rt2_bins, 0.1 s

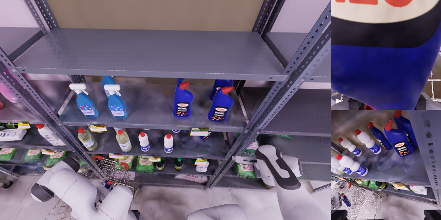R 321 -424 263, 42 58 -70, 26 -82 -52, 78. L 258 450 -178, 84 -51 -20, 52 85 -3, 48. Camera -82 -20 1149, 64 4 -76, 5 -100 0

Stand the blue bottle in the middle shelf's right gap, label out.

0 128 128 128 128 128 128 0 131 127 134 127 127 125 232
